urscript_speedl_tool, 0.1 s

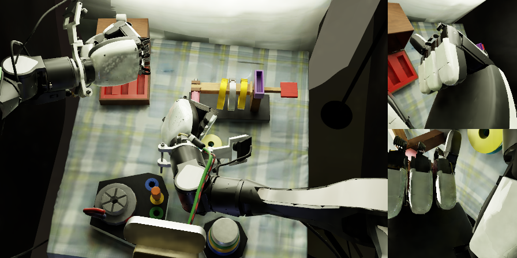R 37 965 437, 20 98 9, 39 0 -92, 52, tips 41 111 69, 45 35 75, 27 75 4, 41 71 -10, 53 70 -27. L -152 869 615, -1 65 76, 100 0 1, 39, tips 18 -104 83, 18 -39 84, 19 -74 17, 37 -73 8, 51 -74 -6. Camera 1016, 0 90 43, 100 0 0

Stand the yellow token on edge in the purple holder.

speedl(in_tool([-0.004, 0.002, 0.030, 0.00, 0.00, 0.00]), a=5) # right
rq_move(97) # right
set_thumb([0.000, 0.000, 0.000]) # right
set_index([0.000, 0.000, 0.000]) # right
set_middle([0.000, 0.000, 0.000]) # right
set_ring([0.000, 0.000, 0.000]) # right
set_little([0.000, 0.000, 0.000]) # right
speedl(in_tool([0.000, 0.000, 0.000, 0.00, 0.00, 0.00]), a=5) # left
rq_move(136) # left
set_thumb([0.000, 0.000, 0.000]) # left
set_index([0.000, 0.000, 0.000]) # left
set_middle([0.000, 0.000, 0.000]) # left
set_ring([0.000, 0.000, 0.000]) # left
set_little([0.000, 0.000, 0.000]) # left
